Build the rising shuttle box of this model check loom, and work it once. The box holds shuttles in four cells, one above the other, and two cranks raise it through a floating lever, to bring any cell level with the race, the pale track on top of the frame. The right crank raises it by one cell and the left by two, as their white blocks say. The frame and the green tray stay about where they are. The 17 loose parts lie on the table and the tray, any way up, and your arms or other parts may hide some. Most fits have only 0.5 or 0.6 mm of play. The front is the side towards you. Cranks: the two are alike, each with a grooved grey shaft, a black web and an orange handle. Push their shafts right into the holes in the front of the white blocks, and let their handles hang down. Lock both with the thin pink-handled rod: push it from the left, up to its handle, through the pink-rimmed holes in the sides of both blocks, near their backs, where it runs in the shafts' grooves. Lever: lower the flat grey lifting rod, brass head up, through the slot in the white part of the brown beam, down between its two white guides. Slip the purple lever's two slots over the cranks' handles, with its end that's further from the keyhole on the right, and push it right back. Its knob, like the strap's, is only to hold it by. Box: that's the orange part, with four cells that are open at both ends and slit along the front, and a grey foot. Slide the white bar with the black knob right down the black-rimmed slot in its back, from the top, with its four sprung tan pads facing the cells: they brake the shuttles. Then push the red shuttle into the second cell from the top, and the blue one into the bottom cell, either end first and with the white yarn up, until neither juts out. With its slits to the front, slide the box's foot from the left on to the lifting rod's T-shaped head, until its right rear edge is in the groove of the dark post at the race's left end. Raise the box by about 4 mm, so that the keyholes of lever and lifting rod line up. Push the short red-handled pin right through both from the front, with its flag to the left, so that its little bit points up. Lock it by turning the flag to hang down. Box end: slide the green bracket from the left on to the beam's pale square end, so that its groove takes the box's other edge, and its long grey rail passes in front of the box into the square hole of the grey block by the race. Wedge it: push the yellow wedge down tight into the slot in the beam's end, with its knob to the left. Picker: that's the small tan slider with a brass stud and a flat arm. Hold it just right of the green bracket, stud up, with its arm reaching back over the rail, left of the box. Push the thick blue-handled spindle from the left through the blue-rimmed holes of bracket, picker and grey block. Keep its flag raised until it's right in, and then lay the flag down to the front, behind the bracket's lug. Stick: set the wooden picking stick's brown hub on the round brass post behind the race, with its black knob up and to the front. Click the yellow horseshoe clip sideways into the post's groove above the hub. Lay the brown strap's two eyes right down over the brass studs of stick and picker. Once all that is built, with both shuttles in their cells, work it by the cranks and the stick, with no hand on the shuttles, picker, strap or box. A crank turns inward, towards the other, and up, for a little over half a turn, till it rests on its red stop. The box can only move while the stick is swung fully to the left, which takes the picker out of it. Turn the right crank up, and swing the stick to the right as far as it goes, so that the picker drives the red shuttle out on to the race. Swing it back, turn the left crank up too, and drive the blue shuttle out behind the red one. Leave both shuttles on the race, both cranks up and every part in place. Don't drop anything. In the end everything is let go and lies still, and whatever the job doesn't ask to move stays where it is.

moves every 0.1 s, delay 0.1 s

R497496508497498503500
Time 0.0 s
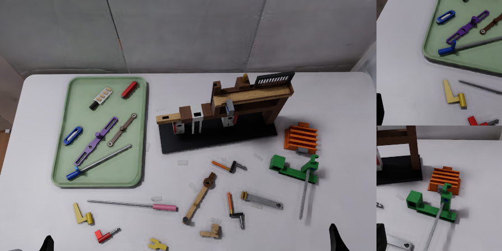C566 R580651266501547588600495501100 L419654257488561578597492521100

R493492516494496505500
R485496526487494509500
R480501533483494510500
R469513538476494511460
R460521540472494510460
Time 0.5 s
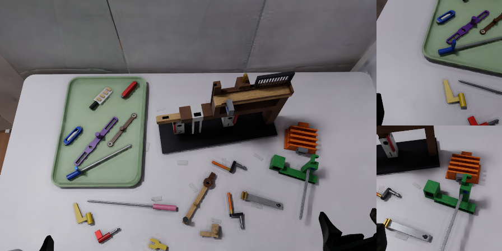C566 R575652273490563577600506508093 L419654257488561578597492521100

R450530537471494508475
R444535533472496505494
R444542525474497500500
R444547519476497498500
R445553509478498495500
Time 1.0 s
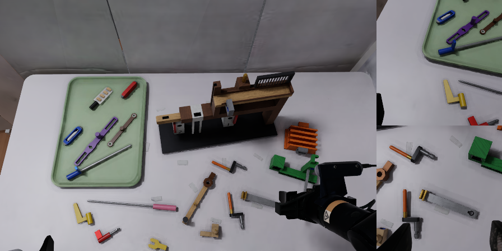C566 R554668285481589541598516511060 L419654257488561578597492521100

R447556503480498493500
R453557495483499491500
R459556490485499490500
R469548489489499491500
R477541489492499492500
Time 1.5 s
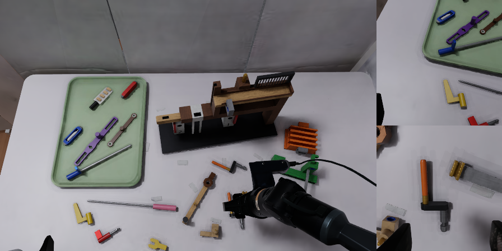C566 R535693282493599513599505511060 L419654257488561578597492521100

R486532494496499495500
R491526499
R495515502
R498508502
R501504500
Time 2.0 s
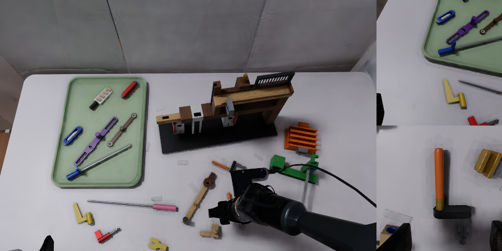C566 R530704280499600507599501511060 L419654257488561578597492521100

R502503499
R502503499
R502503499
R502503499
R502503499
R502503499
R501502500
hold
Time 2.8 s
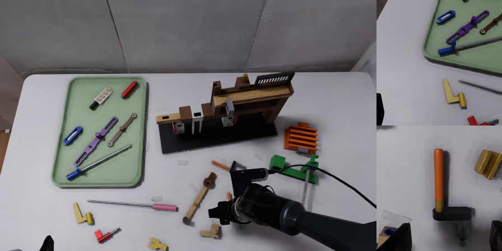C566 R530705280499600508599500512060 L419654257488561578597492521100

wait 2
R501511499
R502522498499500499500
R502525498
R502522500
R501515501
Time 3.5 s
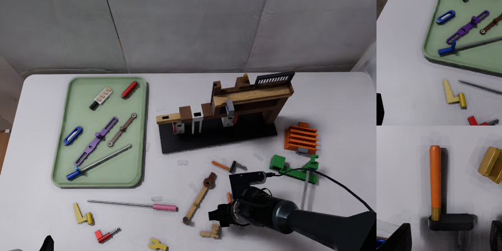C566 R531711279500600506599499512060 L419654257488561578597492521100

R500510502
R500506501
R501503501
hold
hold
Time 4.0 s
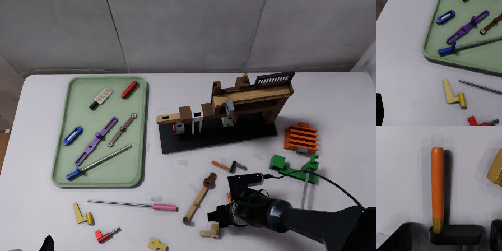C566 R530714279500600507599499513060 L419654257488561578597492521100

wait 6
R501500500500501500460
R501500500500501500460
R502500499499500500460
R501500499499500500463
R501500499500500500463
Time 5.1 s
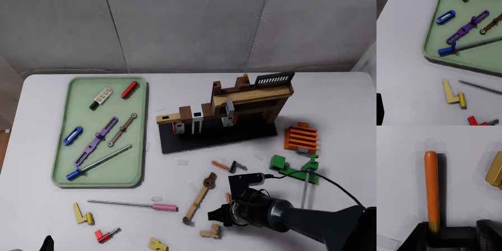C566 R530714280499600507599500512037 L419654257488561578597492521100

R501500499500499499463
R499484500502496500490
R498468502504492501490
R498461503508482501490
R498460502512474501490
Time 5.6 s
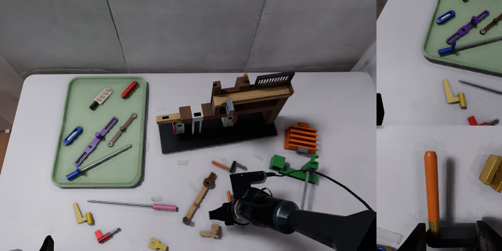C566 R531710280498599510599501515037 L419654257488561578597492521100

R496463502516468501490 L511498508500504495500
R496465502518467501490 L522497515500509491500
R495466502519466501490 L540493523501514483460
R493466502519466501490 L552489526501518477460
R491466501520465501490 L559485526500518472460
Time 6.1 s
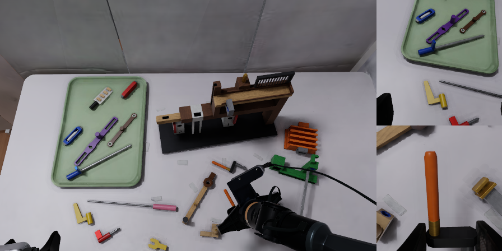C566 R531696281489595528585495552037 L426653261502562579598482511075

R490466500521465501490 L562483524499517469460
R490466498522466501490 L561481522497515468471
R490466496522466500490 L560479520496513467488
R489467494523467500490 L560478519494511466500
R489467493524467500490 L560478518492510466500
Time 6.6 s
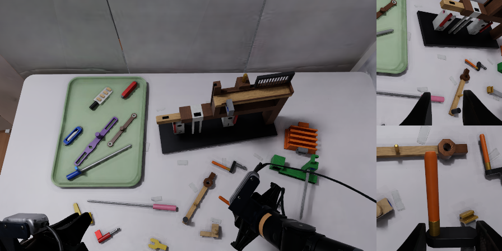C566 R529685280471585543554477581037 L450647270546554571582444490024

R490468491524468500490 L563480516489509467500
R490468490525468500490 L566483514487508468500
R490469488526469499490 L568491506487507474500
R491469486526469499490 L568498499489506479500
R491471485527470499490 L564505487491505485500
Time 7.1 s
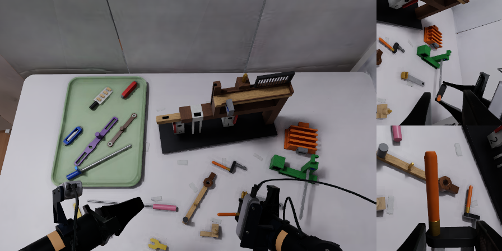C566 R527675276451570552517449585037 L477641275576537554549413491024

R492473483527471498490 L560510479493504489500
R493474481527472499490 L553517468495503494500
R494474481527473499490 L548522461497502497500
R495476481526475500490 L539526457501501500500
R496478482525478500490 L533527455504501501500
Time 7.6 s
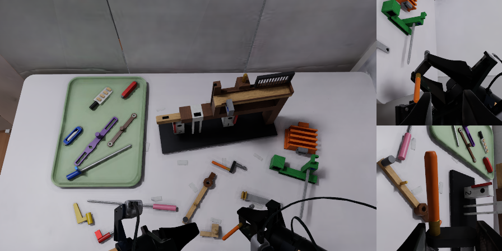C566 R526667270432553551486423562037 L502648262584533543538408496024

R496481483523481501490 L527523464505500501500
R497482484521483501490 L524517475505499499500
R498486489514489501490 L522511491504499499500
R498489494508494501490 L522506502
R498491498504497502490 L516500504
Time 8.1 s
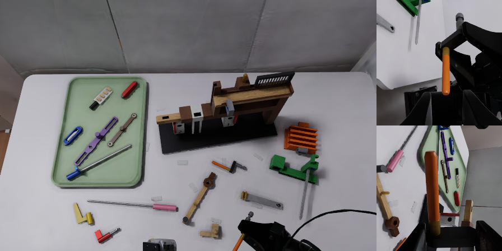C566 R525662264421540546474410535037 L513658251583534543542410491024

R499492500502499502490 L509498503
R499492500 L504497501
R499492500 L503497501
R499492500 L503497501
R499492500 L503497501
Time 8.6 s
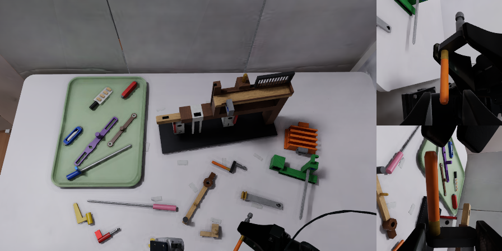C566 R525662263420540545473409533037 L516659251584533543541409490024

R499492500 L503497501
R499492500 L503497501
R499492500 L502497501
R499492500 L502497501
R499492500 L502497501
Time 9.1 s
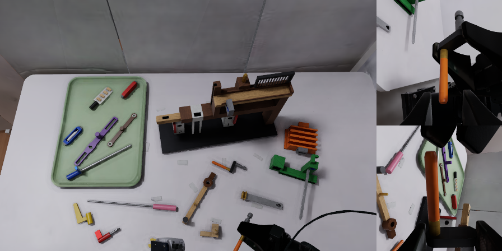C566 R525662263420540545473409532037 L516659251584533543541409490024

R499492500 L502497501
R499492500 L502497501
R499492500 L501498501
R499492500 L501498501
R499493500
R499493500
R499493500
R499494500
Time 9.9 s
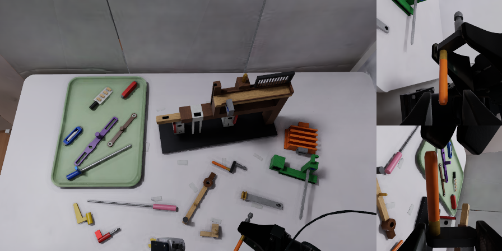C566 R525662263420539545474409532037 L516659251584533543541409490024

R499494500
R499494500
R499495500
R499495501
R499495501
R499495500
R499495500
R499495500
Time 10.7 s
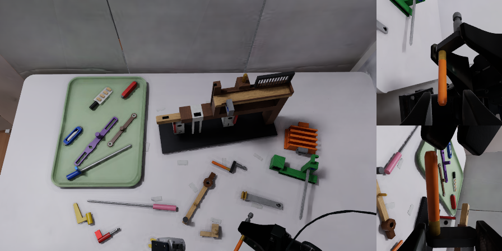C566 R525662263420539545474409533037 L516658251584532543540409490024

R499495500
R499495500 L505502503
R499495500 L510504506
R499495500 L514505507
R499496501 L515507506
R499497501 L515508505
L515509505
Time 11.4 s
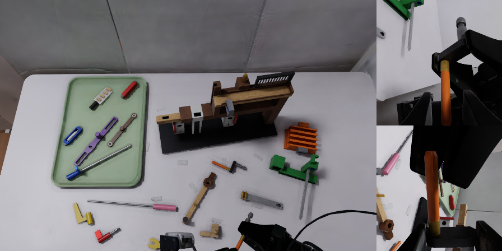C566 R525661263419538545475409532037 L521660255584532544540409489024

L510506503
L505503500
L502502499
L500502499
L500502499
